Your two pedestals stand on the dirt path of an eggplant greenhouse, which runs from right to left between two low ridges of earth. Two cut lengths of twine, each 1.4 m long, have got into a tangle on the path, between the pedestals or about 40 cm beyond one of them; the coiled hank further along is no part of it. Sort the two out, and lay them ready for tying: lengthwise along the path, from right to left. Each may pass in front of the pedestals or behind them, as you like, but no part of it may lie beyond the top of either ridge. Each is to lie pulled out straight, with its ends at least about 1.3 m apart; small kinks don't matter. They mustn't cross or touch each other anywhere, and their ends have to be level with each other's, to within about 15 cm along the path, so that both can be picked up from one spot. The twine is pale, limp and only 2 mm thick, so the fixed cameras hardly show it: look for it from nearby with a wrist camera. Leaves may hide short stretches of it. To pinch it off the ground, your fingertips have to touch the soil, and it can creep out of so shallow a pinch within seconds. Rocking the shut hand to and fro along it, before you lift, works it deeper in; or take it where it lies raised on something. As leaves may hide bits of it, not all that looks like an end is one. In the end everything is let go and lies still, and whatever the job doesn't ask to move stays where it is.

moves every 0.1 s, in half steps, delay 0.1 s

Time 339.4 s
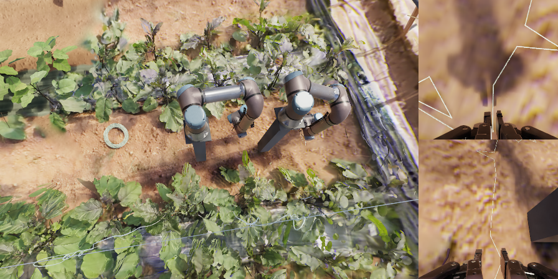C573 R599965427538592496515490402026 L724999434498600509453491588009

L493512495
L494512497
L496512499
L498512502
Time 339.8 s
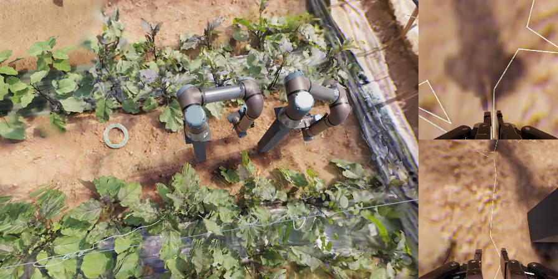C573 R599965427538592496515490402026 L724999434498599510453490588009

L498512502
L498510502
L498510502
L500508502
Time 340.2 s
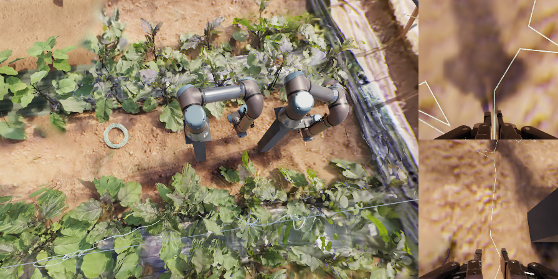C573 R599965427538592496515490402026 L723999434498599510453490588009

L500508502
L500508502
L500508502
L497508504
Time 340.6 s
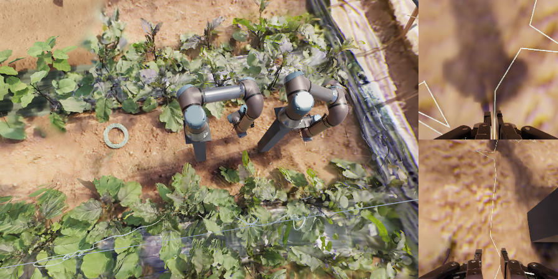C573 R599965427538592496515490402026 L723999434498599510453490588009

L497506504
L497506504
L497506504
L500506502
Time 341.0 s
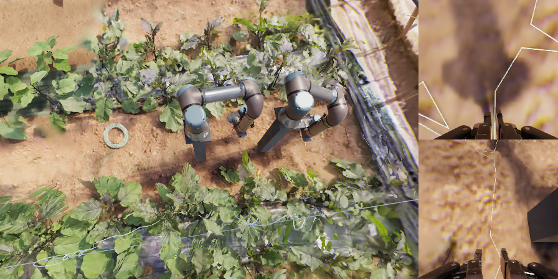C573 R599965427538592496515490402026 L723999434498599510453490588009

L500504502
L500504502
L498504502
L498504502
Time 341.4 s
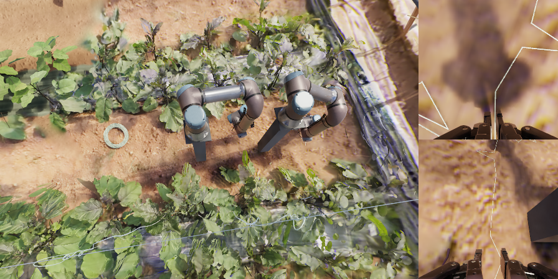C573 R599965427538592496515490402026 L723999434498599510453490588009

L498504502
hold
hold
hold
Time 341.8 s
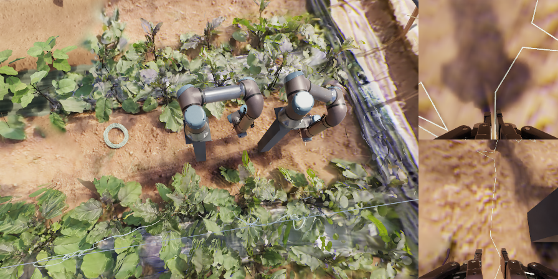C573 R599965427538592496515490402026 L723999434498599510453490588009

hold
L499500504
L497498506
L497498506
L499498504
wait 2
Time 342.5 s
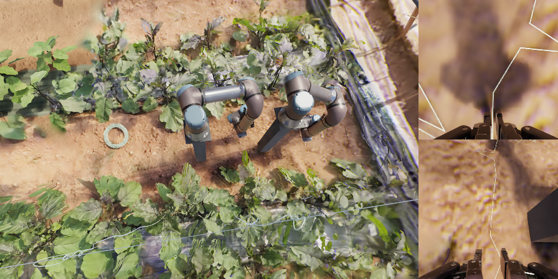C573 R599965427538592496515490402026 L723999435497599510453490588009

hold
hold
hold
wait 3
L500502500
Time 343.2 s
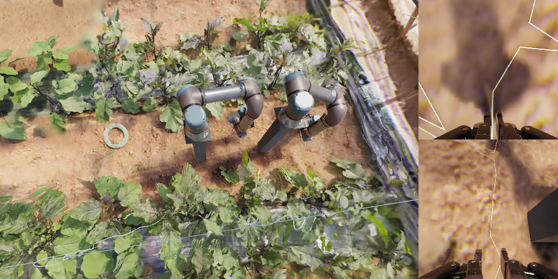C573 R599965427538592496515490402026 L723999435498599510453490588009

hold
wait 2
L496504499
L494504499
L494504499
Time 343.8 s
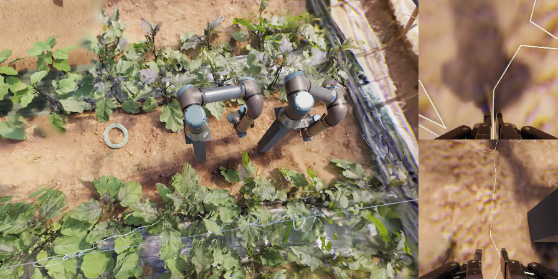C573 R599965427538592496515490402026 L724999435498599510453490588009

L496502499
hold
hold
hold
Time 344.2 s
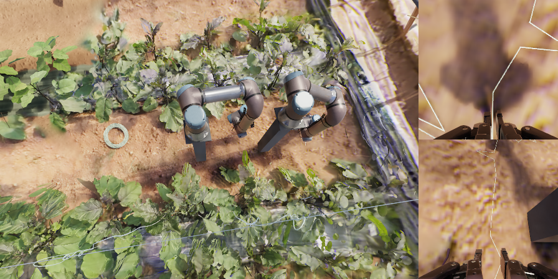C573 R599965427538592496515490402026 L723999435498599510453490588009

hold
L500500500
L500502500
hold
hold
hold
hold
hold
hold
L500502500
hold
hold
hold
hold
hold
L500502502
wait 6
L502502500502500500491
L500500500500500500491
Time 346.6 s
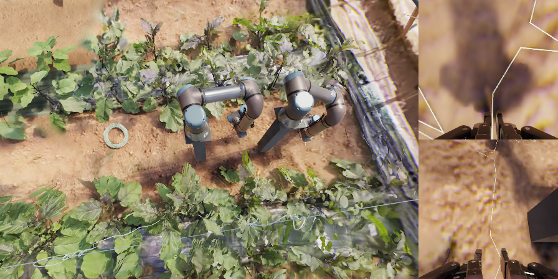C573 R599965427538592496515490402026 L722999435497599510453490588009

L500500500500500500491
hold
hold
hold
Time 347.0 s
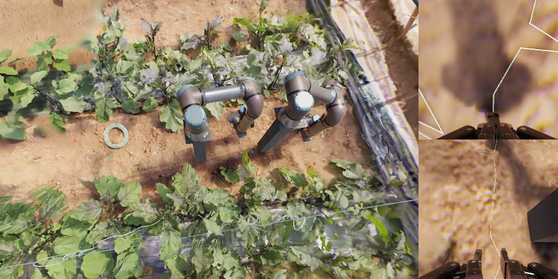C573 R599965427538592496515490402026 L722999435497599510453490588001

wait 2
L498494500
L500490500
L502490500506502487499
L506490499513502474499
L508492499519504463499
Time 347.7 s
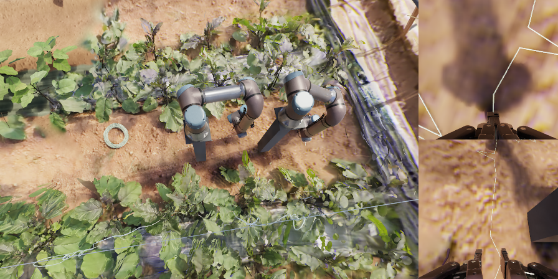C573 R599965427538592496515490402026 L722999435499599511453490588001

L500496498524504456499
L500498500512502478499
L500498500500500500499
L500498500487498524499
